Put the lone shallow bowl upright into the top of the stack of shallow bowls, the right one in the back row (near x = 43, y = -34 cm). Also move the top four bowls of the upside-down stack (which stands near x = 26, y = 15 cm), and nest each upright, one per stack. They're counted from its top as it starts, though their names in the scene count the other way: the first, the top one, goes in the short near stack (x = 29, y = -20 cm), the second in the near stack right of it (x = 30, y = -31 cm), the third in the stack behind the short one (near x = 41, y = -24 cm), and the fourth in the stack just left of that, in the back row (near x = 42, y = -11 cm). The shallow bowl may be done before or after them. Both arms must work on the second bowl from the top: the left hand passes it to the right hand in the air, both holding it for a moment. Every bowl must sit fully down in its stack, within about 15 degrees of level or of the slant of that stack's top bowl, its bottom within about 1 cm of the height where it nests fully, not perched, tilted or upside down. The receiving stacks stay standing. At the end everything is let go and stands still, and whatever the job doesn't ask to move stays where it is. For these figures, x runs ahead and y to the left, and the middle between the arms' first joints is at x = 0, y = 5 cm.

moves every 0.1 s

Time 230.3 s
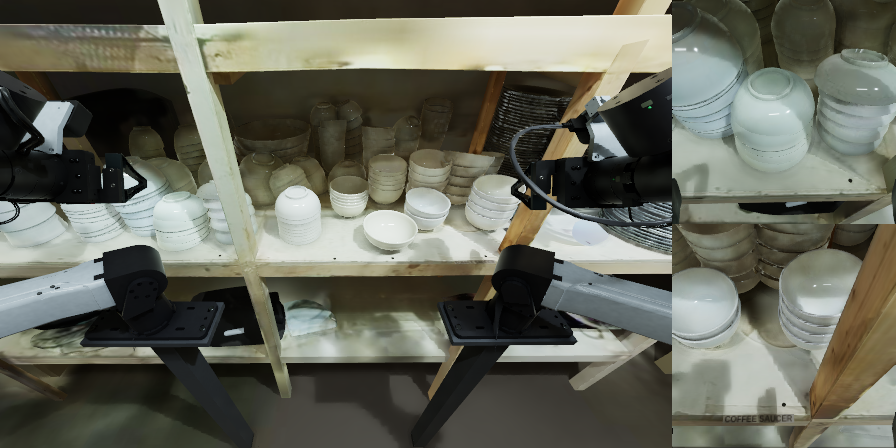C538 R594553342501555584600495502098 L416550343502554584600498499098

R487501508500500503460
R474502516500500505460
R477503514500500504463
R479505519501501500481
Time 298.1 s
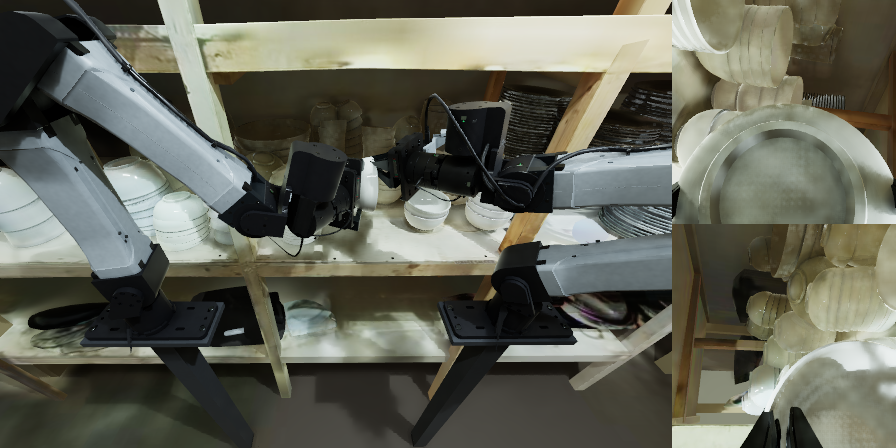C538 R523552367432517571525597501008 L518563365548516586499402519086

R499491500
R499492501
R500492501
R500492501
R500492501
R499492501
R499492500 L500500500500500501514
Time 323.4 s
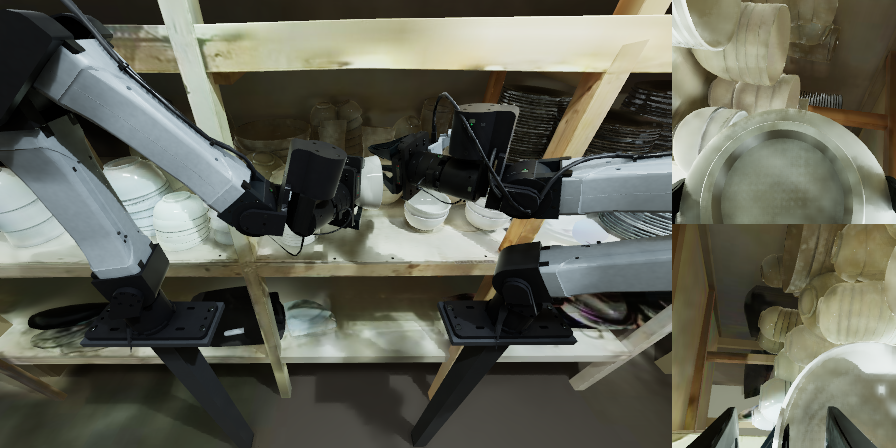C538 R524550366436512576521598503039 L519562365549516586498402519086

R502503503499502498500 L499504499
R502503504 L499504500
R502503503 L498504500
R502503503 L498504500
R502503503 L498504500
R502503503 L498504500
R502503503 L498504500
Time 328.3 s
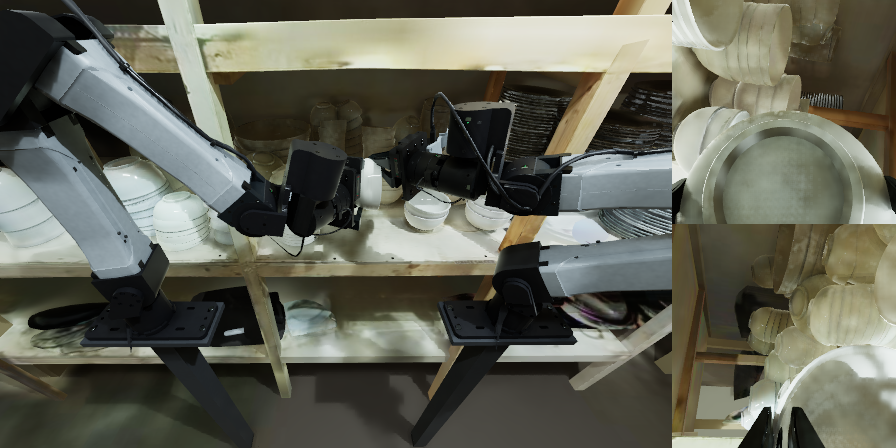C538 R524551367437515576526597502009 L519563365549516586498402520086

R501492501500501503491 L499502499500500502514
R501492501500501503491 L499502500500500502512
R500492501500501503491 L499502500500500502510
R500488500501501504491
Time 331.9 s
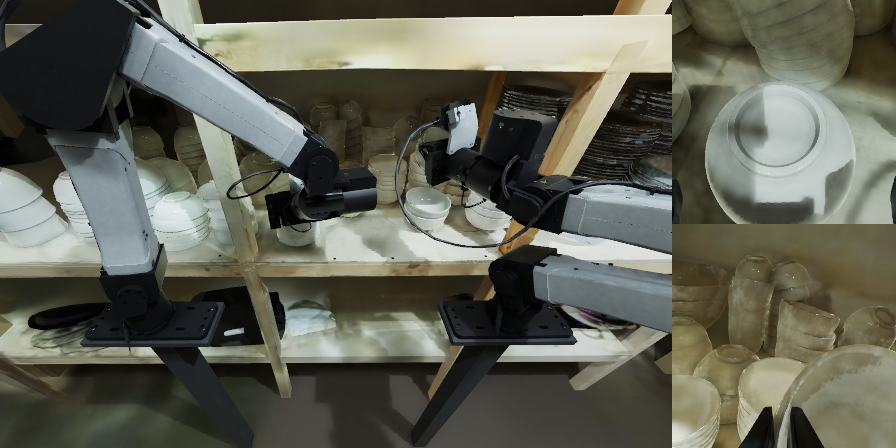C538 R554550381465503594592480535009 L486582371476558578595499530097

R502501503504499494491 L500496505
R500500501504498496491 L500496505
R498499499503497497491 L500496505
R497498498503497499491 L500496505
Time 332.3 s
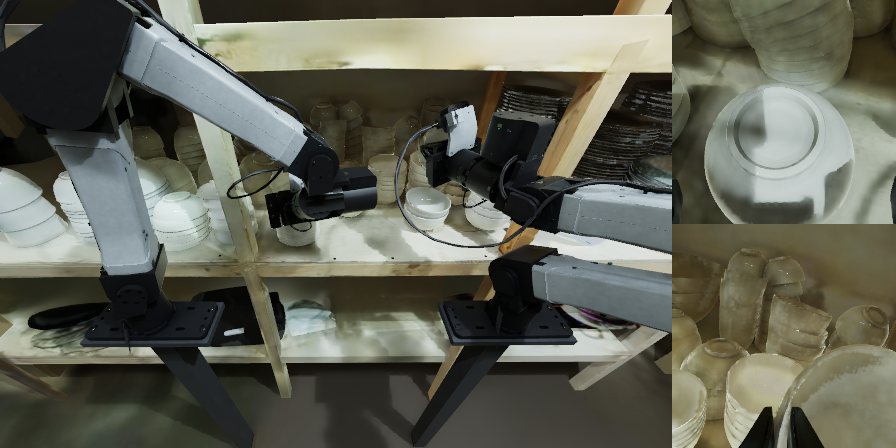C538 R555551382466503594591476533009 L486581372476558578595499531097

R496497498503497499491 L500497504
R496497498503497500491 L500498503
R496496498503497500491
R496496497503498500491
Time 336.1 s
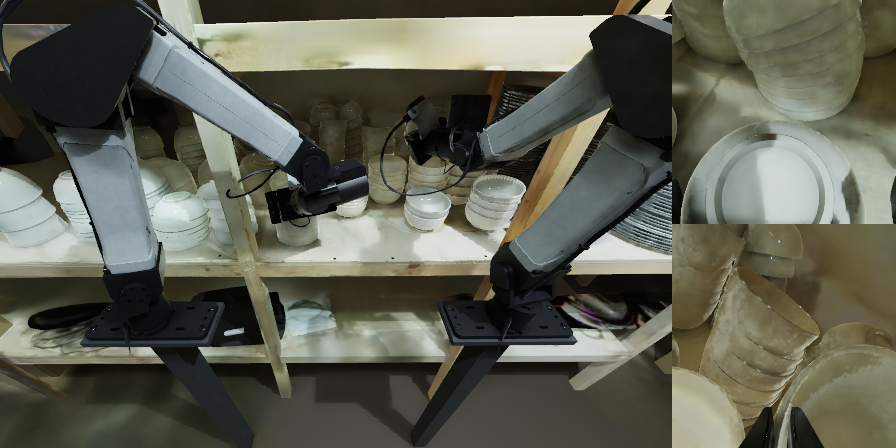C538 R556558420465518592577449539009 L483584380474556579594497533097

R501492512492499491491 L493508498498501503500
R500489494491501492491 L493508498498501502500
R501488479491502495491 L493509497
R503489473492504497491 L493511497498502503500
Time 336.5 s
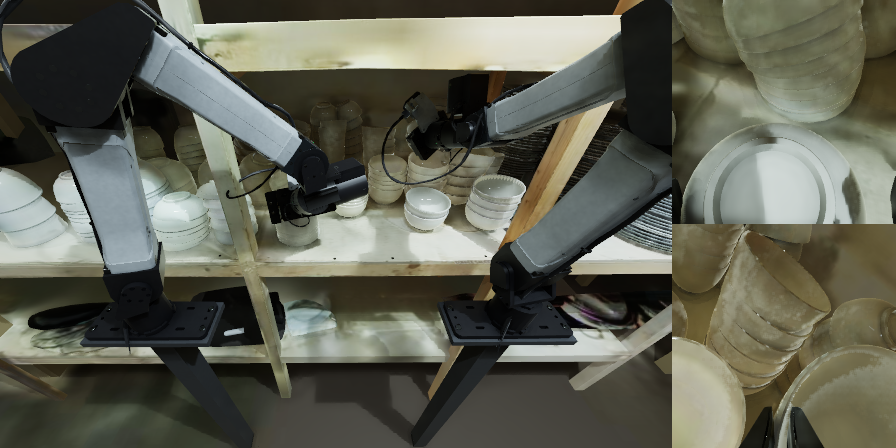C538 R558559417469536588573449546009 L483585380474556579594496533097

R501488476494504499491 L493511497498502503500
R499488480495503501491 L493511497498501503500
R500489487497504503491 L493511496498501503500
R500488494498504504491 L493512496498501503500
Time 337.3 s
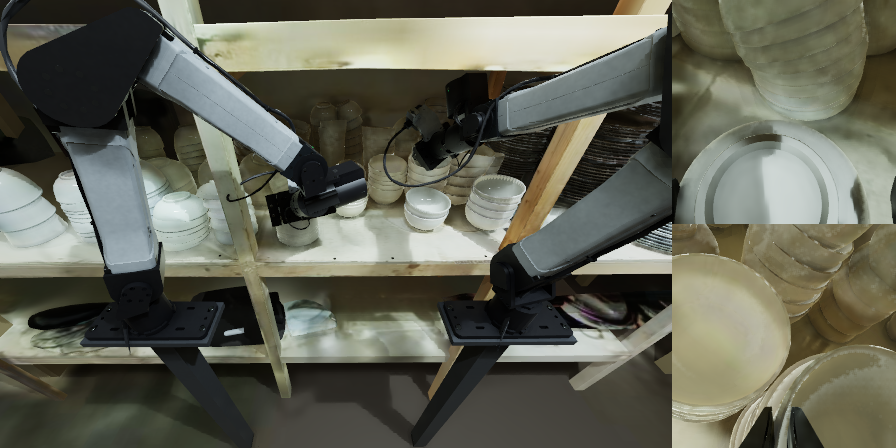C538 R560566408475554580576459551009 L483586381474556579594496533097

R499486504501503504491 L493510496498501503500
R499489504500503504491 L493510497498502503500
R500490504501503503491 L493510497498501503500
R500493504500503503491 L492510496498501504500
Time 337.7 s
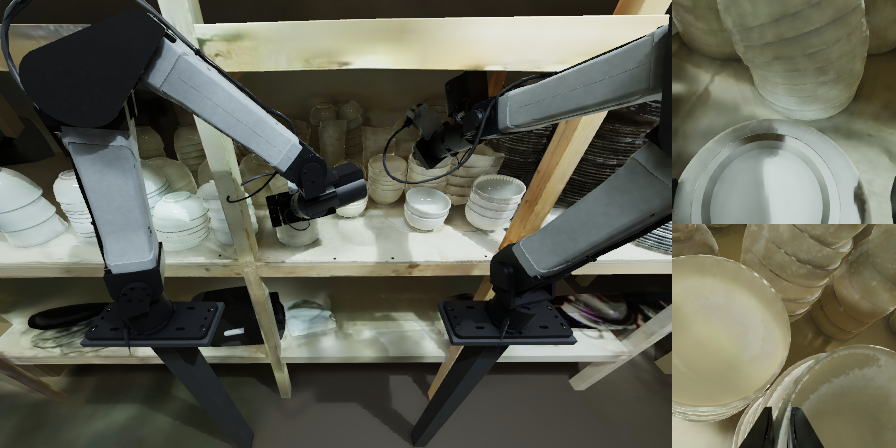C538 R560566408476555580577461550009 L483587381475556579594496533097

R501496504499503503491 L493510496498501504500
R501499505498504503491 L493510496498501503500
R500498504499503503491 L493509496498501503500
R500495503500503503491 L493509496498501503500
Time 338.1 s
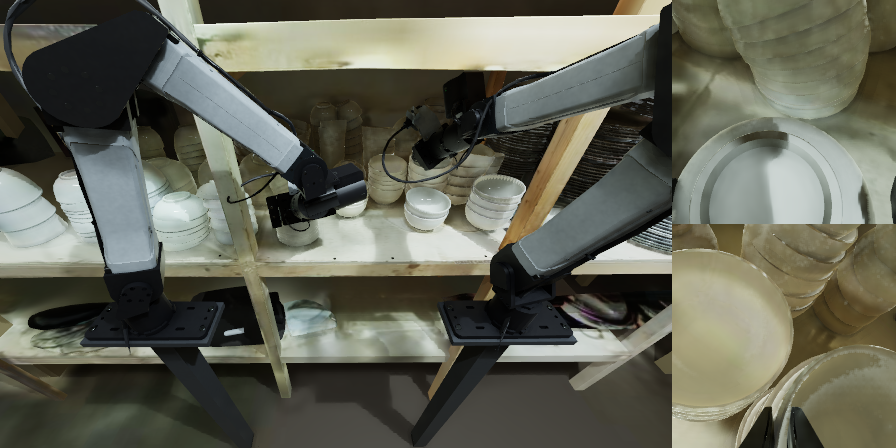C538 R560567408476557579578463551009 L483587381474556579594496533097

R500493503500502502491 L493509496498501503500
R500493503500502502491 L493509496498501503500
R500493502501502502491 L493509496498501503500
R500493502501502502491 L493508496498501503500
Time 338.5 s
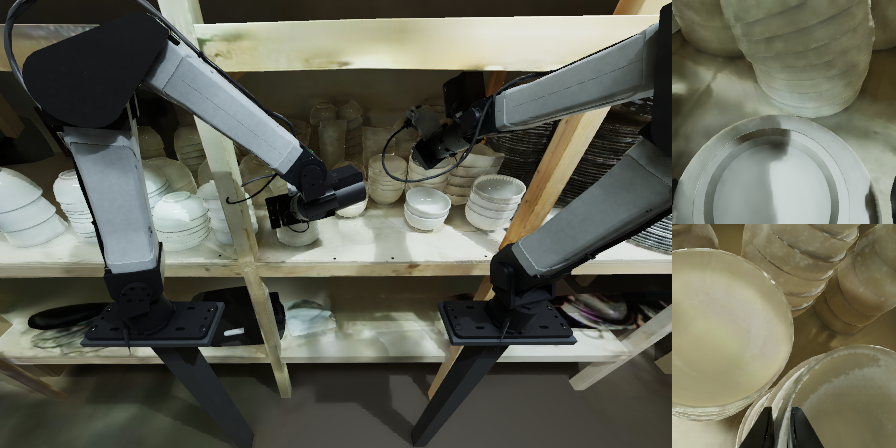C538 R560567408476558578578463551009 L482588381474556579594497533097

R500494502501502502491 L495506497498501503500
R500493502501502502491 L497504498
R500493502501502502491 L498503499
R500493502501502502491 L498503499
R500493502501502502491 L498503498
R500493502501502502491 L498503498
R500494502501502502491 L498503498
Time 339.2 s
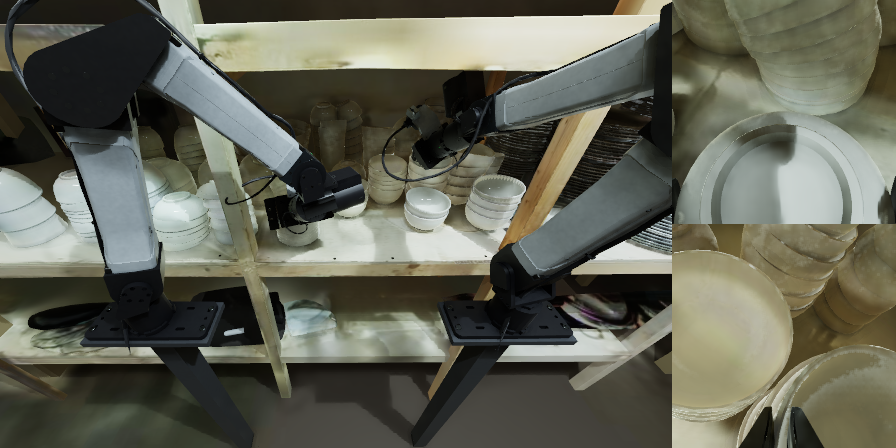C538 R560567408476558578579464550009 L482589381473556578594499533097

R500494502 L498503498
R500495502 L498503498
R500495502 L498503498
R501496502 L499502499
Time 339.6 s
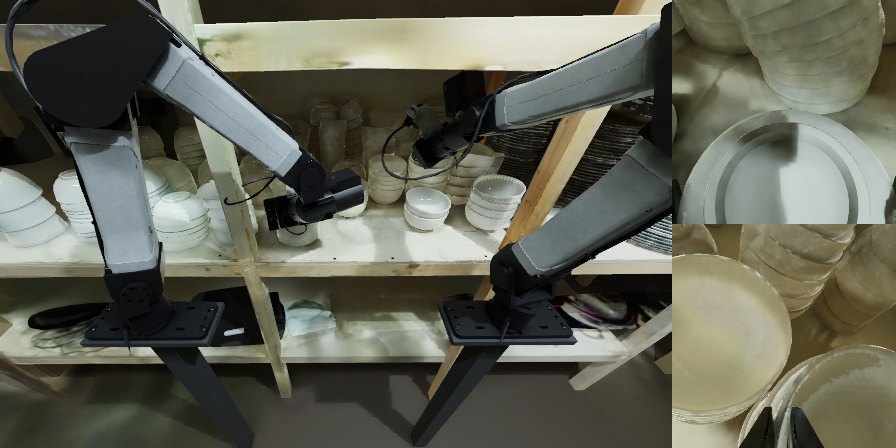C538 R560567408476557578579465550009 L481589380473556578594499533097

R501496502
R501496502
R501496502
R501496502
R500496502
R500496501
R500496501
R501496502
R501496502
R501496502502501500515 L500501499500500499462
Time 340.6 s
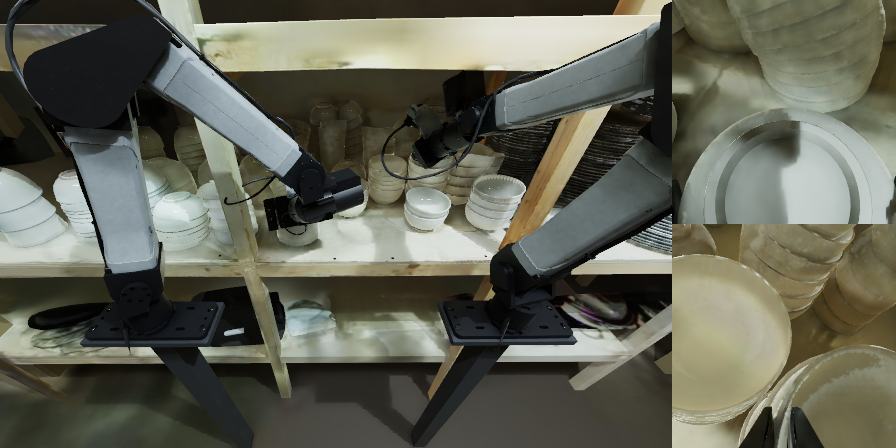C538 R560567408476557578580465549010 L482589380473557578595499533092

R501496502502500500515 L500500500500500499462
R501497501501500500512 L498500499500500500473
R498497501 L498500499500500500473
R498496501 L498500499500500500473
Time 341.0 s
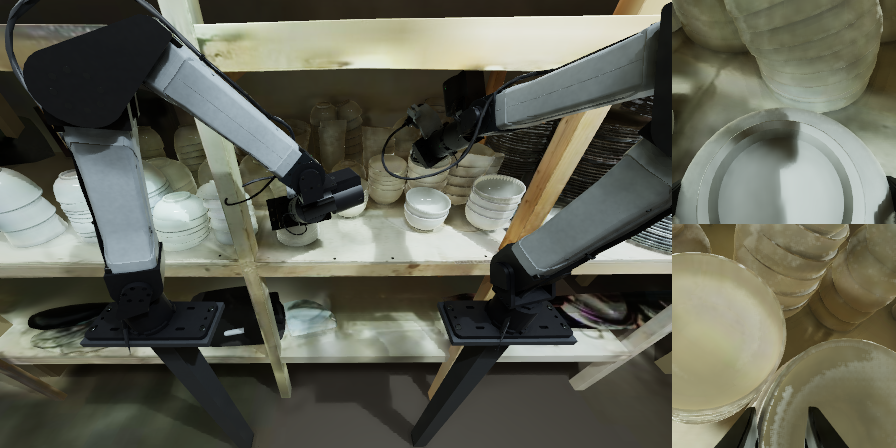C538 R561567409478557579580464548023 L482590380474556578595499532087

R497496501
R497497500
R497498500
R497498500
R497498500
R498498500
R498498500
R497498500
R497498500
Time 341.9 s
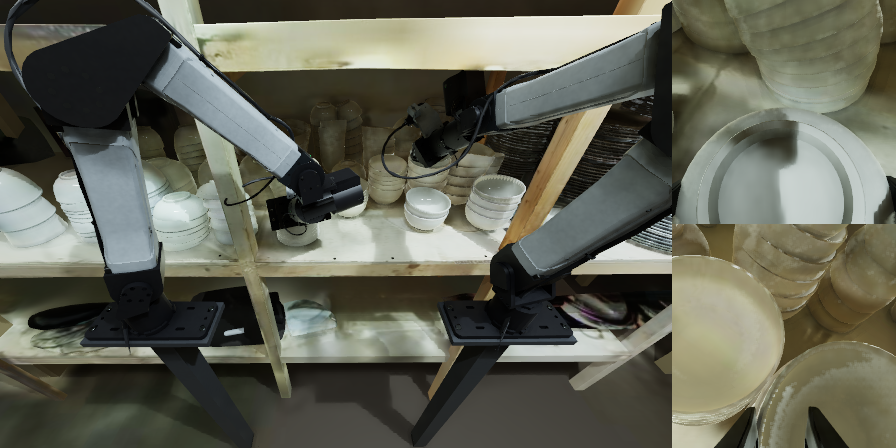C538 R561566409478557579580464548023 L482590380474556579595499532087

R497498500
R498498500
R498498500
R498498500
R498498500
R498498500
R498498500
R498498500
R498499500
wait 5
R500489494504499501516 L505494503
R502479488507500503517 L509488505
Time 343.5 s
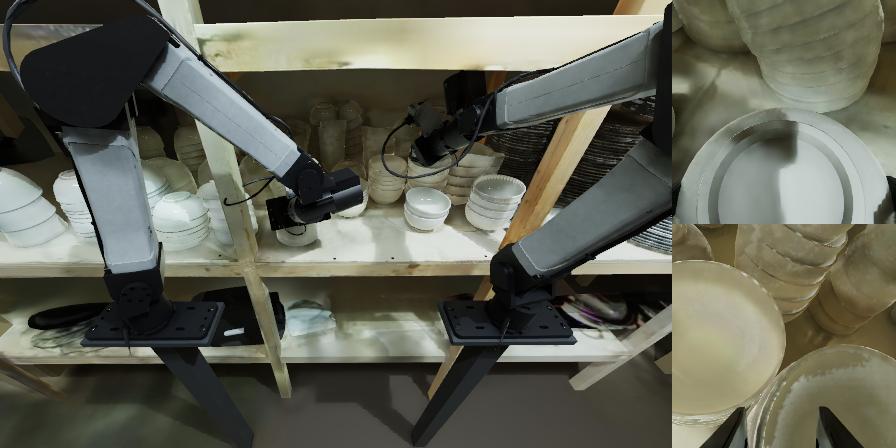C538 R560564408477555580580464548035 L481589380474557578595500532087

R488480494508498510508 L512474507
R474492502506497516500 L515460509
R467512504499496520500 L517448511508500498490
R463526500493495521500 L518439513514500497490
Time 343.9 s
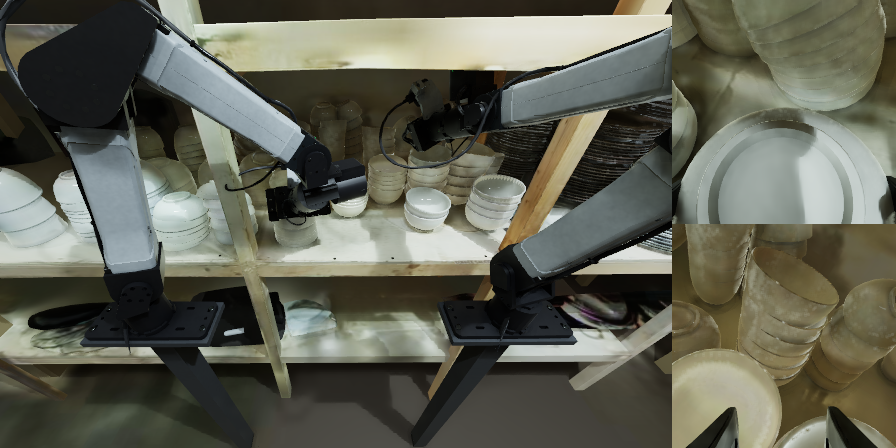C538 R553554411467538586584470546039 L481584379470560574594508532087

R470530497491496518500 L518441514517500496490
R470529494490497519500 L522445511519500487490
R470530492489497522500 L526449506518501479490
R472533486487498524500 L528452502516501473490
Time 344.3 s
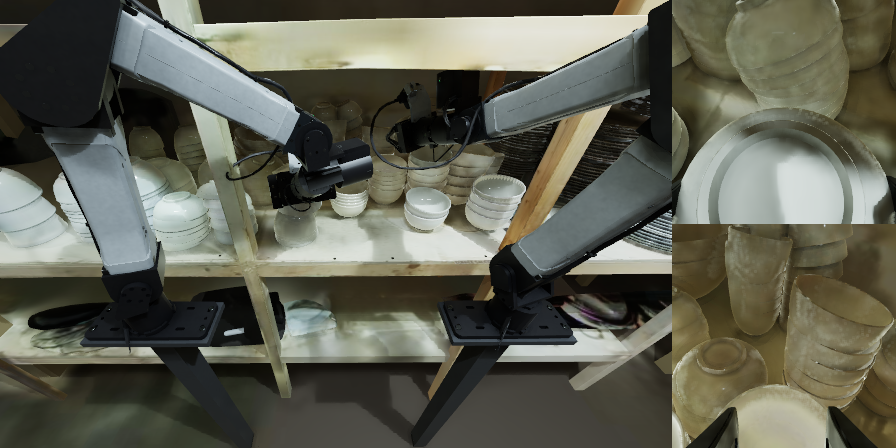C538 R544556412456532584586488550039 L486574380477557579595495531087

R476536481484500525500 L527456500514501471490
R482535474482502524500 L525467497511501472490
R487532470481503524500 L522477495509500474490
R493525464482504524500 L522484493508500474490
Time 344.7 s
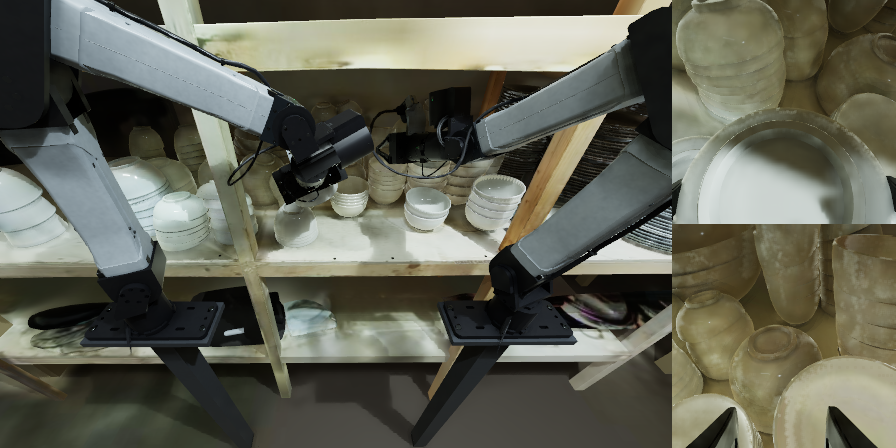C538 R538563406449532580586515549039 L493568379495555584590465528087

R495514461484505525500 L523485493507500473490
R497505459486505526500 L523485492507500472490
R498504459486506526500 L523484493506499472490
R499503459485506525500 L522484492505499472490
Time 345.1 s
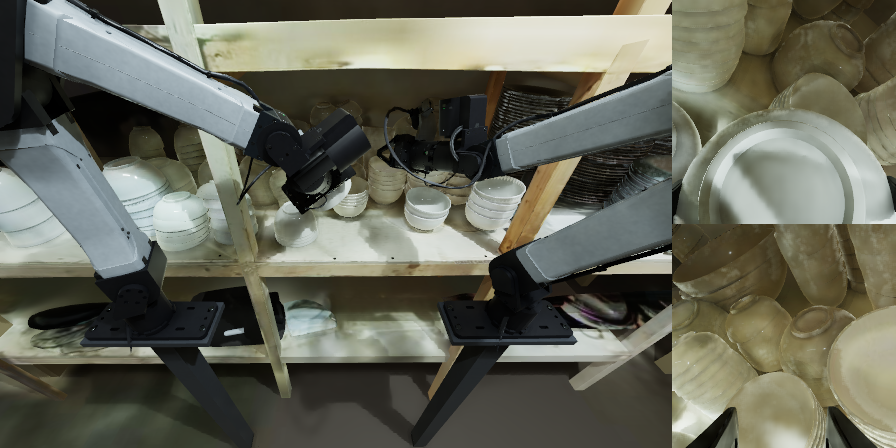C538 R536560394444526578580542543039 L500568376511551585577441525087

R500504460484506524500 L521484492505499471490
R502504463483506524500 L521483491505499471490
R504505466482507523500 L520482490504499471490
R504505469482507523500 L520482490504499471490
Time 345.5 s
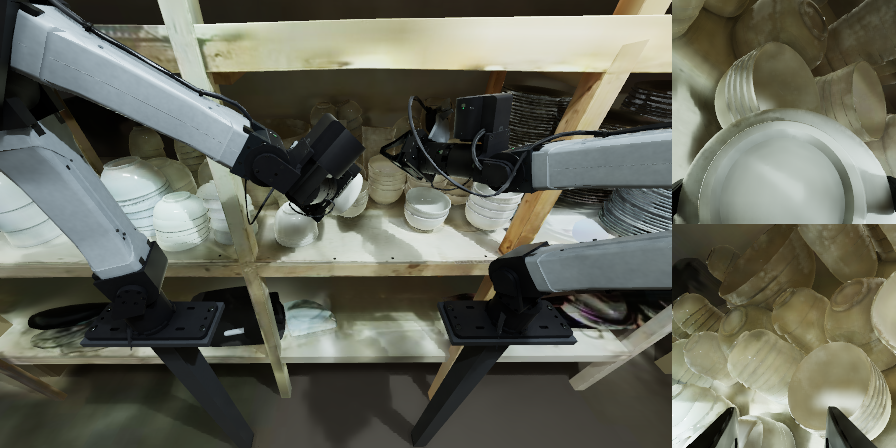C538 R535555381439521577567565535039 L507568373526543586557421522087

R504505472482507523500 L520482490503499471490
R505506474482508523500 L519482489503500471490
R506507475481508522500 L519482489502500471490
R506512485485507515500 L513484493502499480490
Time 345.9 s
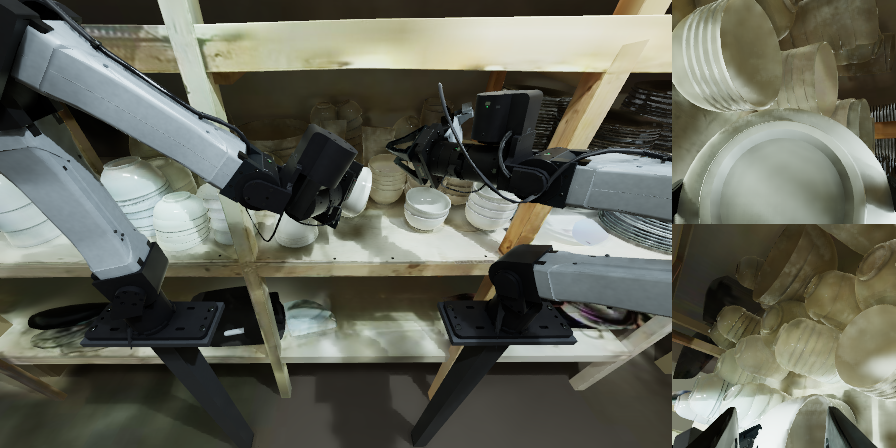C538 R536549371437516576550583524039 L512567369539533586534408520087

R507511488487507514500 L512484493501499482490
R506515488487506512500 L513484494501499481490
R506512486488505512500 L513486493501499481490
R505515492490505508500 L510490495501499486490
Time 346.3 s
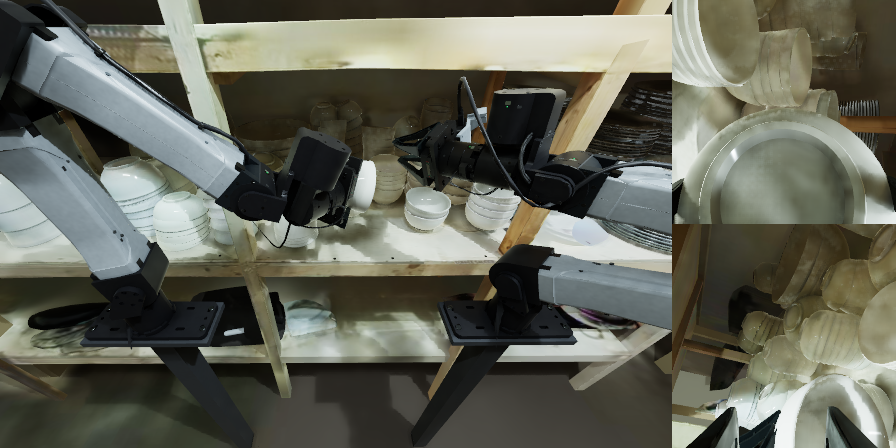C538 R536546366436513576538591516039 L515564367544525586517403519087

R505516494491504507500 L509493495501499489490
R505517495491504506500 L509492496501499489490
R505517494492503505500 L509491495501499489490
R504518494492503505500 L509491496500499489490
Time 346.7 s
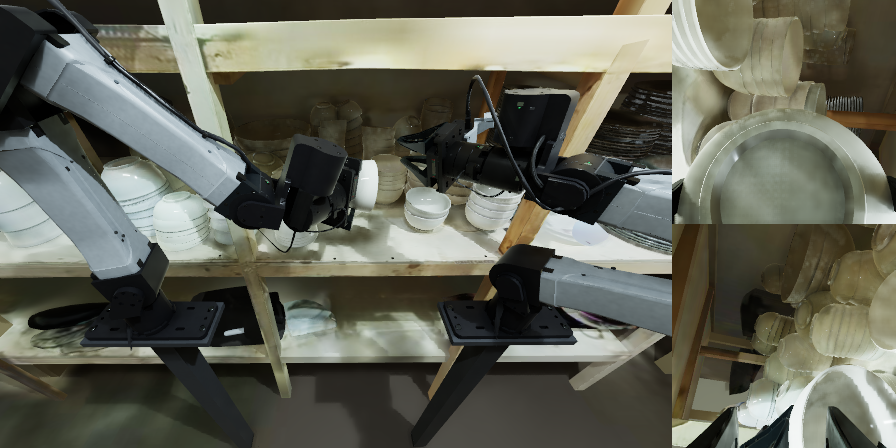C538 R537545364436511576530595511039 L516564366547521585509402519087

R504517494492503505500 L509492496500499489490
R504518494492503505500 L509491496500499489490
R503519497493503503500 L508492496501499492490
R502519500494503501500 L506493497501498494490
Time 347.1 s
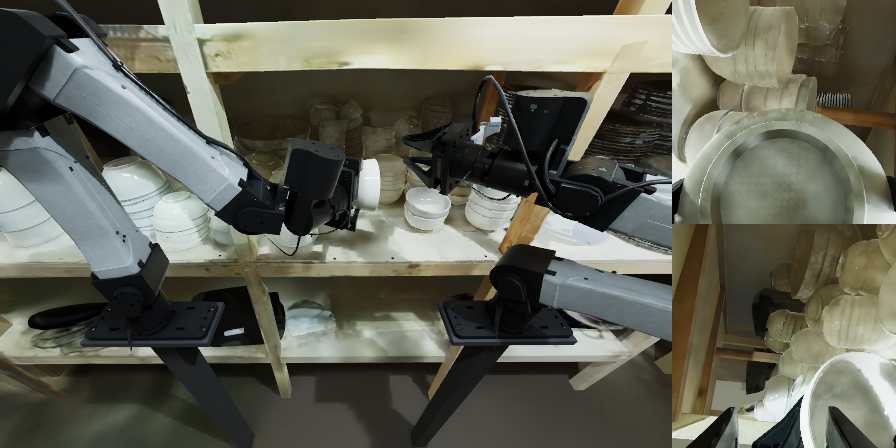C538 R538544361435509576523597508039 L518564365549518585502402520087

R502521503494503498500 L505493499501498495490
R502521503495503497500 L504492500501498496490
R501520503496502497500 L504492500501498496490
R501519503496502497500 L504491500501498496490
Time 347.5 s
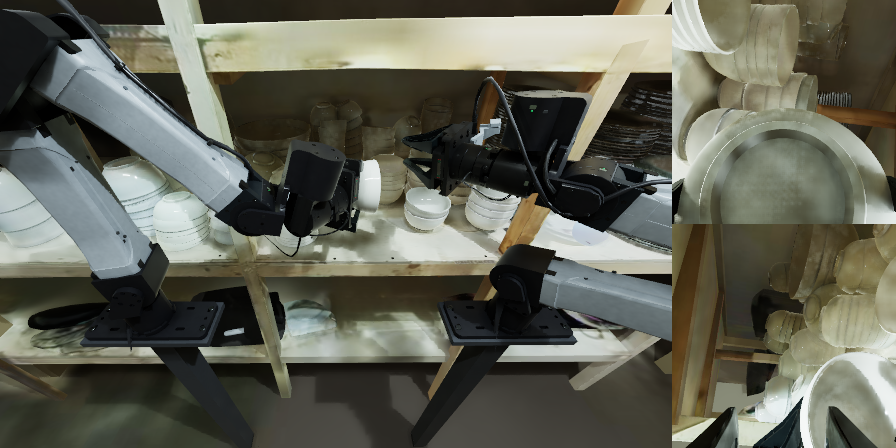C538 R538544361436510576522597506039 L518564365549518585502402520087

R501519502496502497500 L504491500501498496490
R501519502496502497500 L504491500501498496490
R501519502497502497500 L504491500501498496490
R501518503497502497500 L504491500501498496490
R501519502497502497500 L504491500501498496490
R501519502497502497500 L504491500501498496490
R501519502497502497500 L504491500502498496490
R501519502497502497500 L504492501502498497490
R501519502497502497500 L502493501
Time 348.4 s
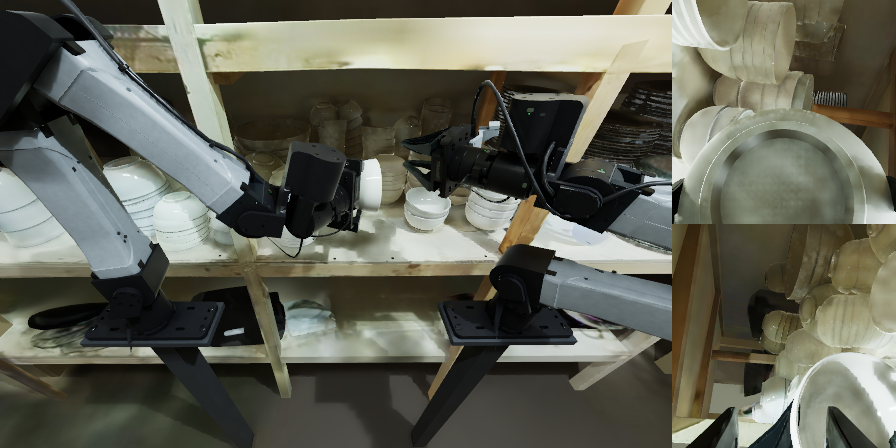C538 R538546361436511576523597505039 L518564364549517585500402520087

R501515502497502498500 L502494502
R501512502498501499500 L502493501
R501512502 L503493501
R501512502498501498500 L503493501
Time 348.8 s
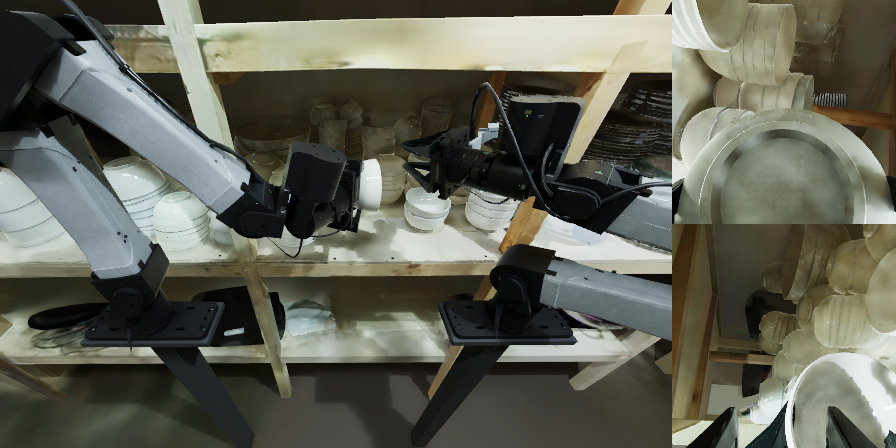C538 R538546361437512576523597505039 L518564364549517586500402520087

R500511501 L503493501
R500511501 L503493501
R500511501 L503493501
R501511501 L503493501
R501510502 L503493501
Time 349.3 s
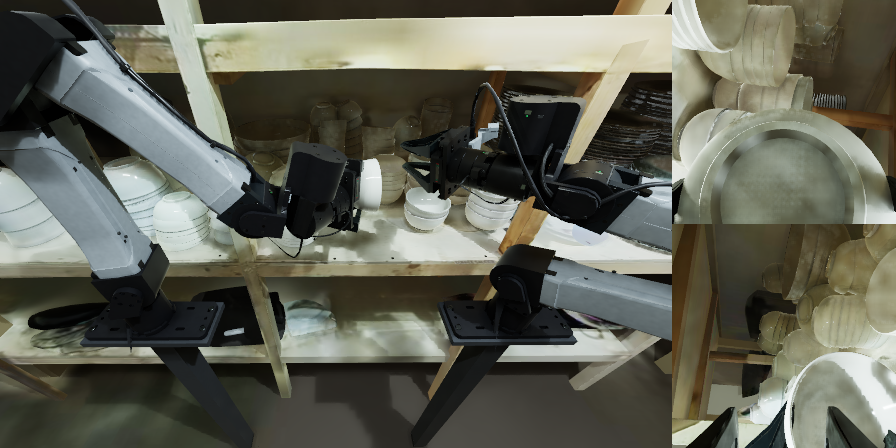C538 R538546361437512576523597505039 L518563364548517586499402519087

R501511502 L503494501
R501511501 L502496500
R500511501
R501511502
R501511502
R491509508
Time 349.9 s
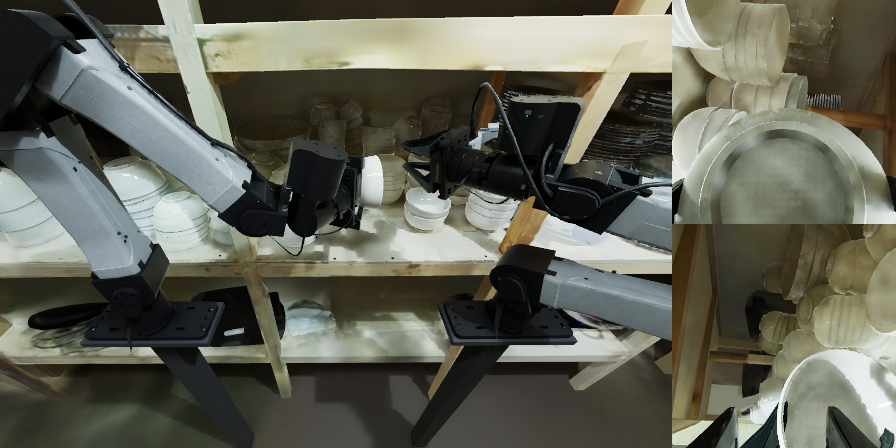C538 R538546362436511576523597505039 L519562365548516586498402519087

R483508514
R480512517497501497500
R483513514496502497500
R486508510498502499500
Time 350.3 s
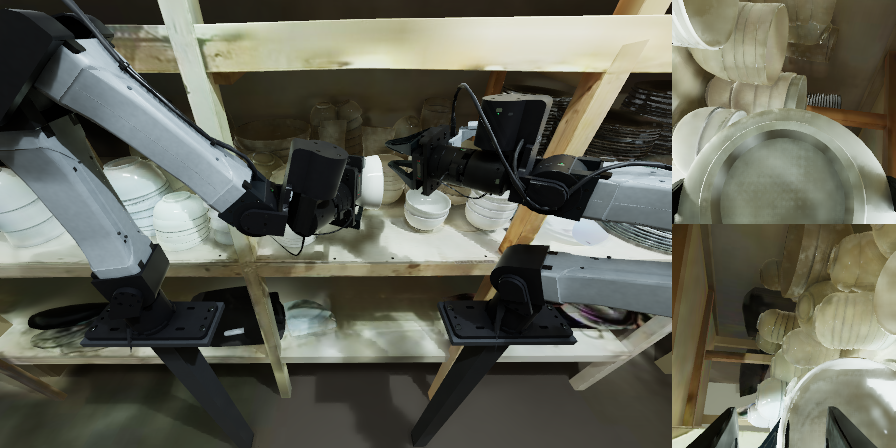C538 R531548366436513576524597504039 L519562365548515586498402518087

R489505507
R491504507
R495504505
R495504504
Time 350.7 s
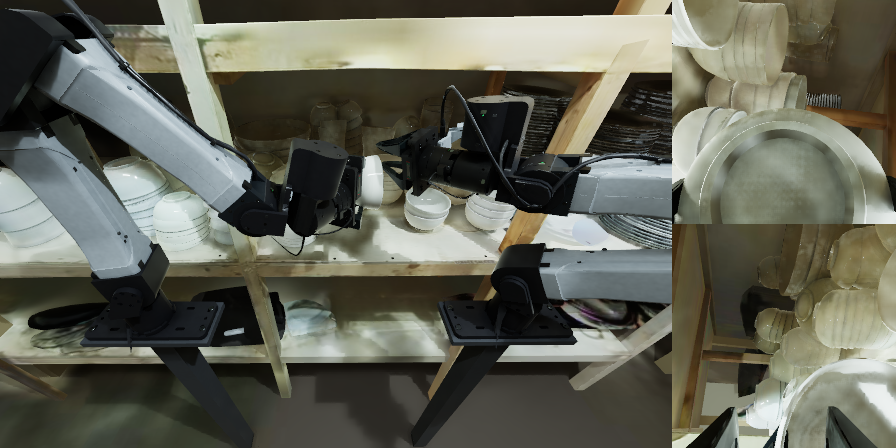C538 R528548367436513576525597504039 L519562365548515586498402518087

R495502502
R493503502
R495503502
R497503503
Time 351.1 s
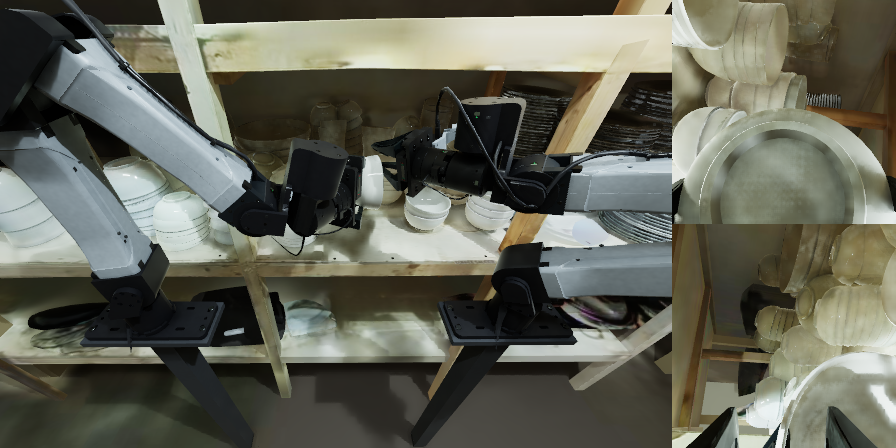C538 R526549367436513576525597504039 L519562365548515586498402518087

R498502503
R498502502
R499501502
R500501502
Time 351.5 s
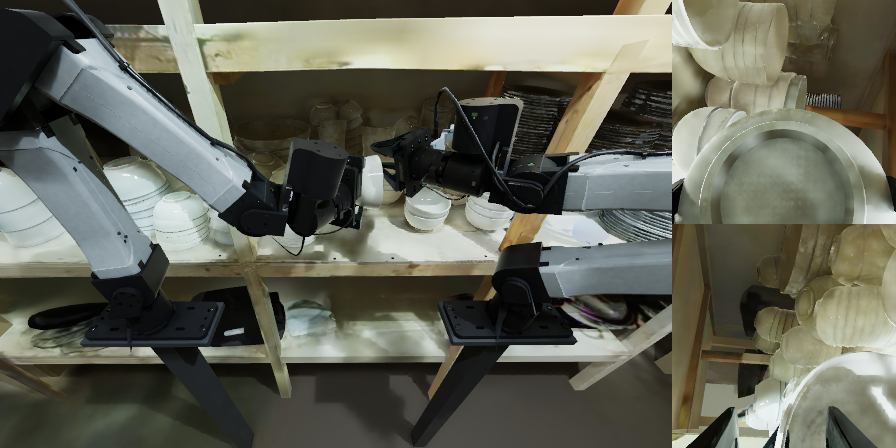C538 R525549367436513576525597504039 L519562365548515586498402518087

R500501502
R500501502
hold
hold
hold
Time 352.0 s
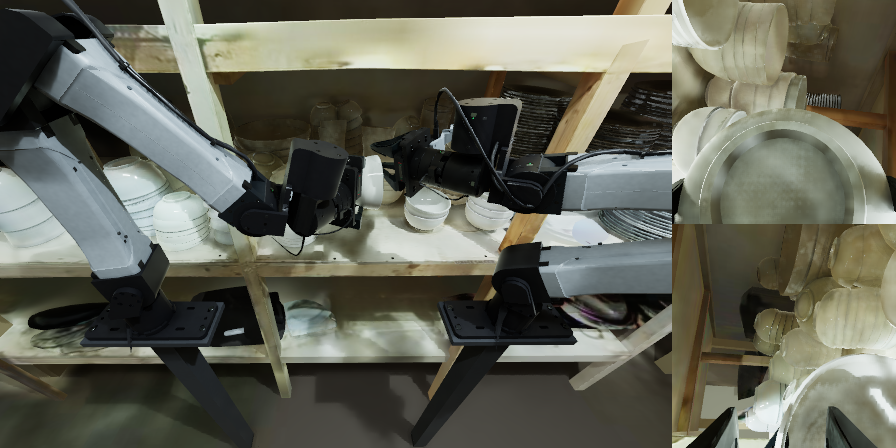C538 R525549367437513576525597503039 L519562365548515586498402518087

hold
R500501500500500500460
R500501500500500499460
R500501500500500499486
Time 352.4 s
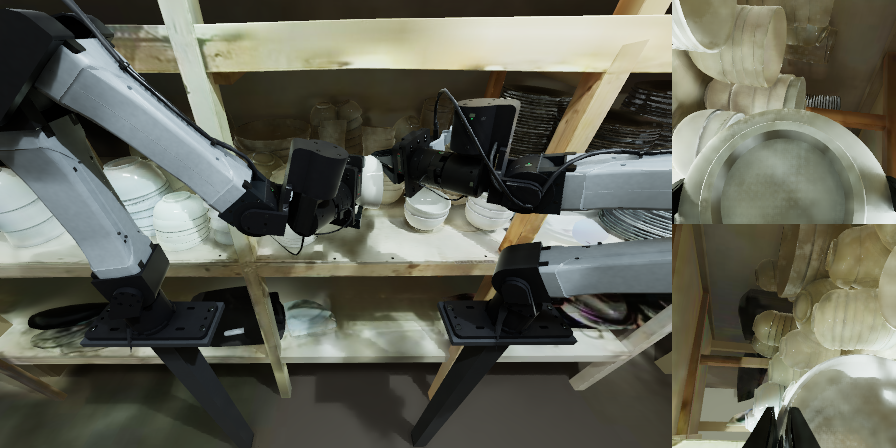C538 R526550367437514577524597502007 L519562365548515587499402518087

R500500500500499499493
R500500500500499499493
R500500500500499499493
L501501500499501499514
L500501500499500499512
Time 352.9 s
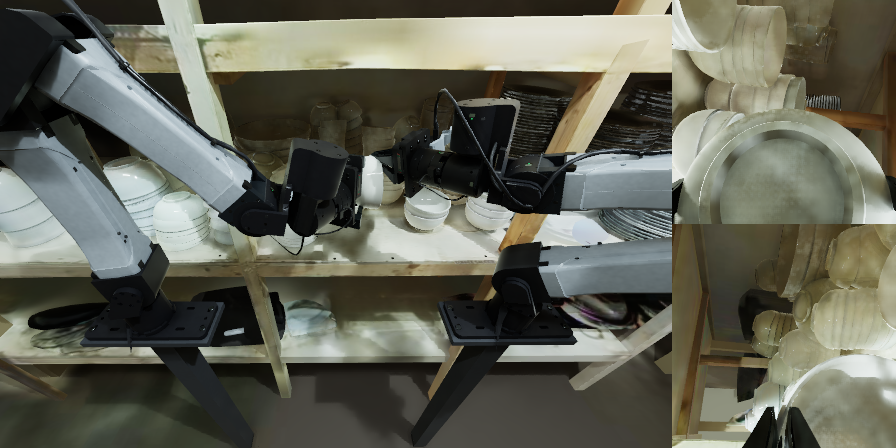C538 R526550367438515577525597502007 L519561365548515587498402518092

L500501500499500499510
R499496499 L499502500
R499496499 L499502500
R499496499 L499502500
R509490500504499499493 L491506499
R518484501506499497493 L483510498
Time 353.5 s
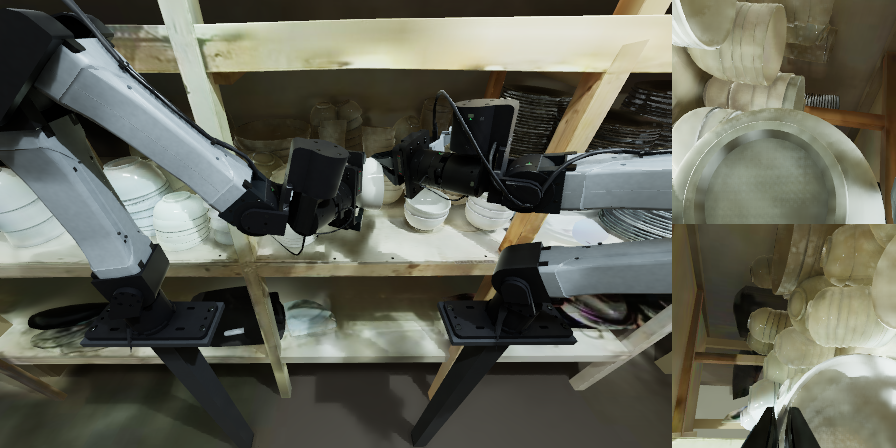C538 R527551367437517576528596501007 L519561365548515586497402518097

R515488503510499490493 L478506486
R505485504515497487493 L475500474
R498485504518495484493 L475495467
R497487506520496482493 L473495468500497502500
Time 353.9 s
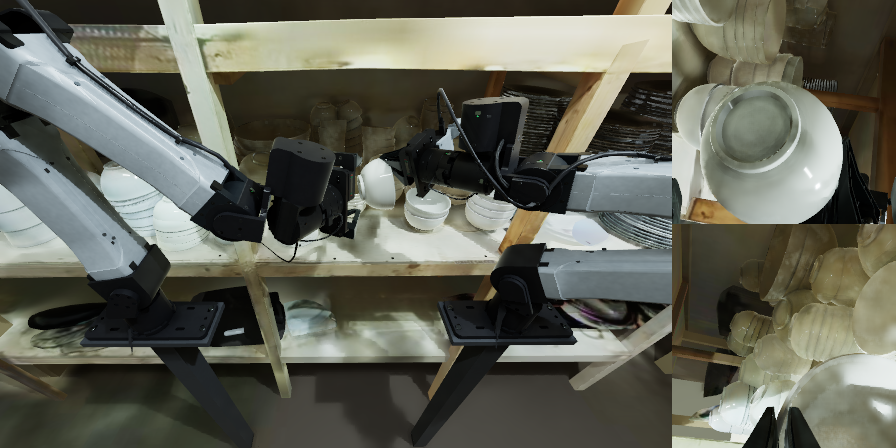C538 R530552369439518577541590512007 L516558354553515584498402520098

R496488507520497481493 L476501482501495502500
R497488507521497481493 L480505496501494501500
R497488508521498480493 L483511504501494503500
R498487508521498480493 L485513504501496504500
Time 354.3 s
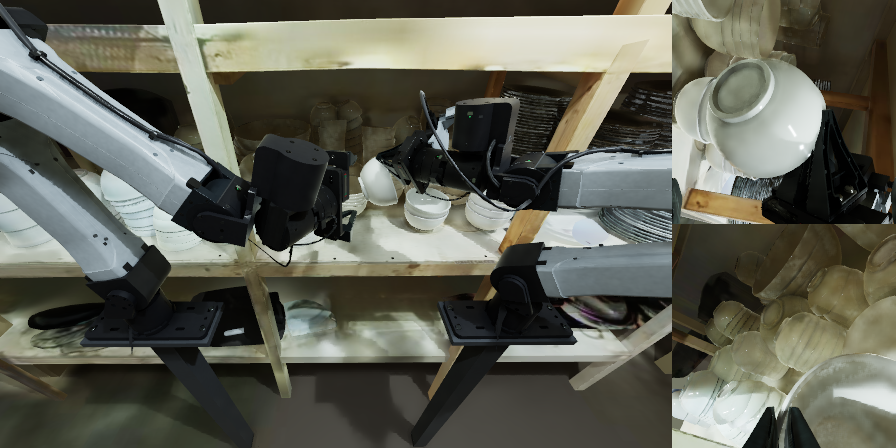C538 R529552371439517577558576529007 L514556351551514585495402520098

R499490509520499479493 L487513503501497504500
R499488510521499480493 L487513503501497504500
R499487511522499480493 L488512503501497504500
R500488511521499480493 L488512502501497504500
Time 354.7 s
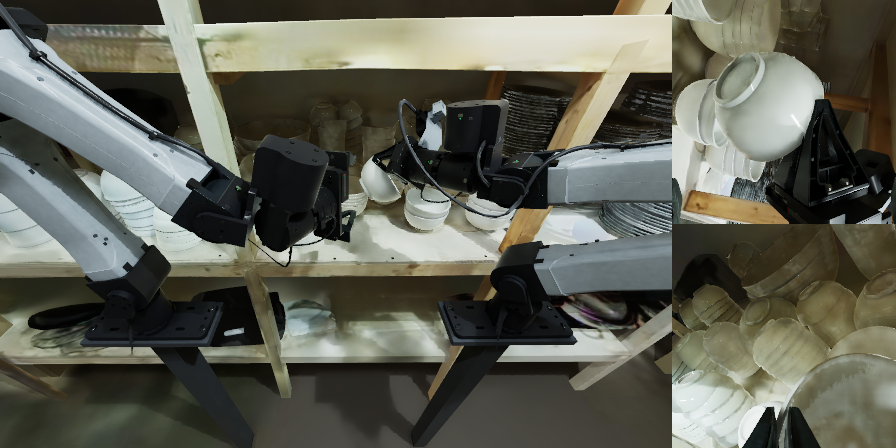C538 R527554373439517577571556543007 L513556351551514585494402520098

R500490510521500479493 L488512502501497505500
R501490510521500479493 L488512502501498505500
R501490510521500478493 L489512503501498504500
R501489510521500478493 L489511502501498504500
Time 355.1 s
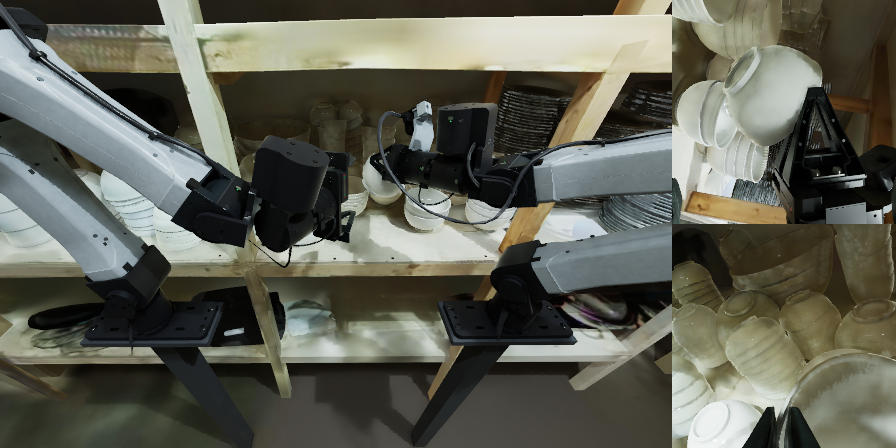C538 R527556375441518579579531553007 L513556351551514585495402520098

R500489510521500478493 L489511502501498504500
R500487510521500479493 L489511502501498504500
R500487511521500479493 L489511502501498504500
R500487512521499479493 L489511502501498504500
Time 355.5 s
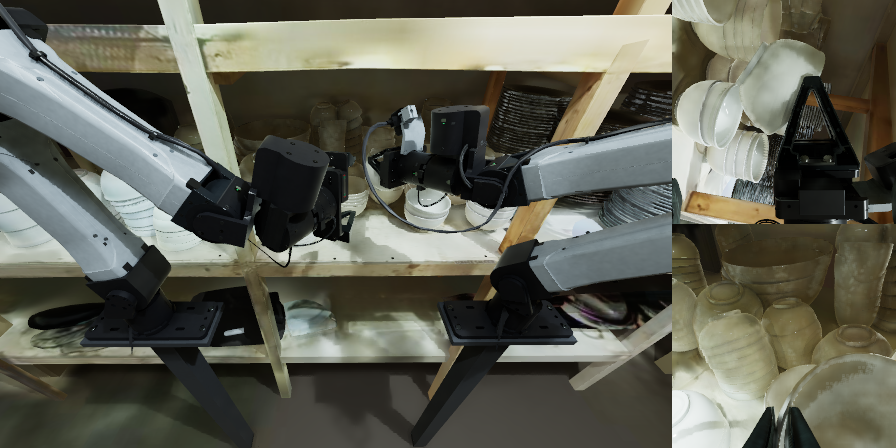C538 R526556378442517580581503558007 L513557351550515585495402520098

R500488513521499479493 L489511502501498504500
R501489514520500479493 L491509502501498503500
R501489510515500485493 L494505502
R501491509511501489493 L496502501
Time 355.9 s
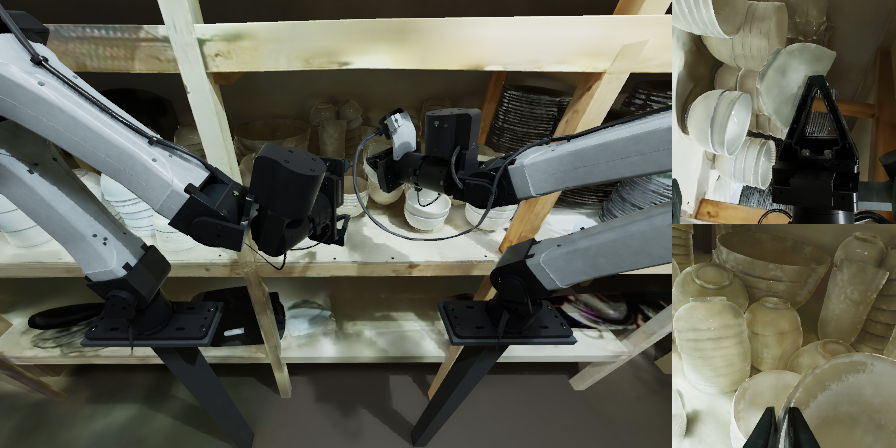C538 R526558381443517580578479559006 L511559351549515586497402519098

R502490509509501493494 L497501501
R502491509508502494494 L498502501
R503492509508502494494 L498502501
R502492509507501495494 L498502501
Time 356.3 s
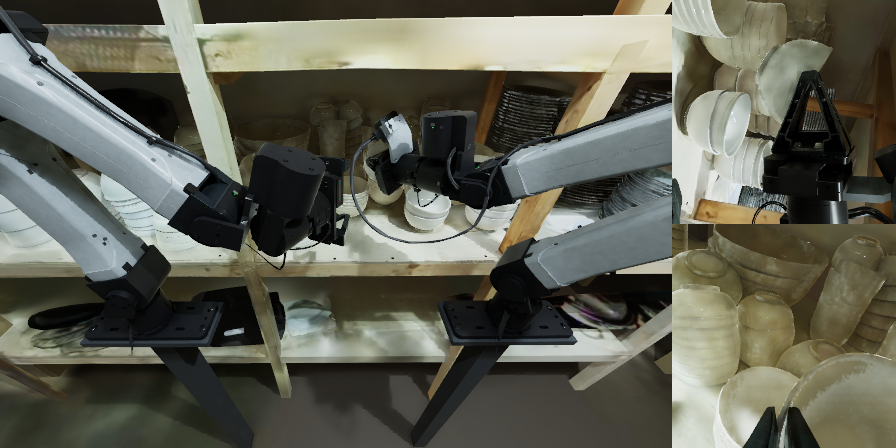C538 R526559383444518581576470558006 L511559351549515586497402519098

R502491507506502497494 L498502501
R501489505505501499494 L498502501
R500487503505501500494 L498502501
R500487503505501501494 L498502501
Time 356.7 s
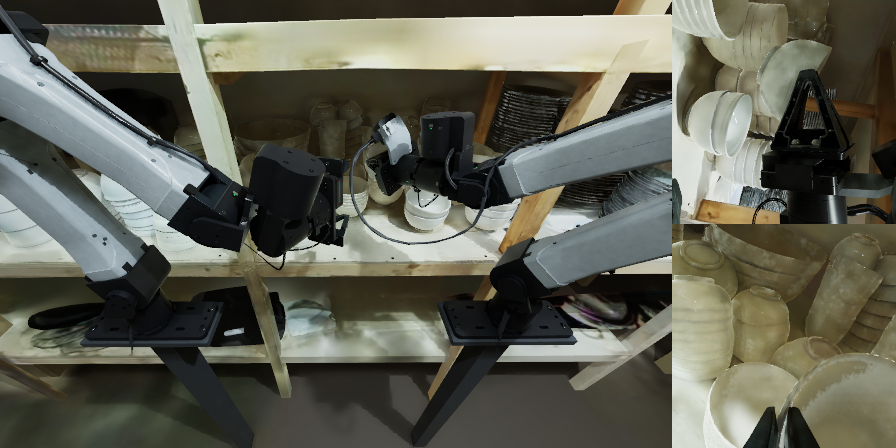C538 R527560383445519581575467558006 L511559351549515586497402519098

R501487503504501502494
R501487503504501502494
R501488503504501502494
R501488503504501502494
